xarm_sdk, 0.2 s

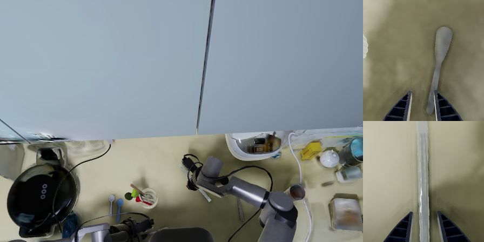R 405 -113 29, 21 15 -97, 59 -81 0, 28. L 199 126 37, 17 -44 -88, -92 -39 2, 26. Camera 70 -25 1315, 46 -3 -89, -6 -100 0
right.set_servo_cartesian([405.5, -112.8, 29.2, 179.9, -14.8, 36.1])
right.set_gripper_position(236)
left.set_servo_cartesian([198.6, 126.0, 37.0, 179.0, -28.1, -66.3])
left.set_gripper_position(217)

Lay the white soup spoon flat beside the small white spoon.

right.set_servo_cartesian([405.6, -112.9, 29.2, 179.9, -14.8, 36.2])
left.set_servo_cartesian([196.2, 110.1, 34.0, 179.4, -29.1, -71.9])
left.set_gripper_position(214)
